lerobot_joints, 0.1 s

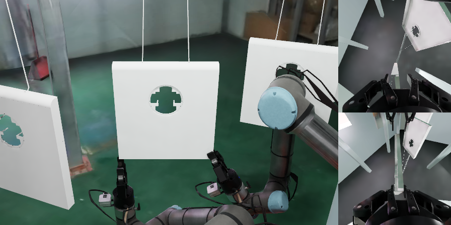R joints 87 -32 125 -155 76 -155, 563 -88 796, 47 21 86, -42 91 1, 31. L joints 68 8 28 -124 90 -127, 837 54 754, 4 -2 100, -51 86 4, 63. Camera 264 882 1495, 37 -80 -48, -90 -43 0
{"right_j1.pos": 86.7, "right_j2.pos": -31.6, "right_j3.pos": 124.6, "right_j4.pos": -155.1, "right_j5.pos": 76.5, "right_j6.pos": -154.8, "right_grip.pos": 36, "left_j1.pos": 68.0, "left_j2.pos": 8.0, "left_j3.pos": 27.8, "left_j4.pos": -123.5, "left_j5.pos": 90.3, "left_j6.pos": -127.2, "left_grip.pos": 71}

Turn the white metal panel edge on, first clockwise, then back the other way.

{"right_j1.pos": 84.0, "right_j2.pos": -21.8, "right_j3.pos": 106.6, "right_j4.pos": -165.4, "right_j5.pos": 79.3, "right_j6.pos": -131.1, "right_grip.pos": 35, "left_j1.pos": 69.1, "left_j2.pos": -0.6, "left_j3.pos": 42.4, "left_j4.pos": -131.6, "left_j5.pos": 89.9, "left_j6.pos": -115.5, "left_grip.pos": 35}
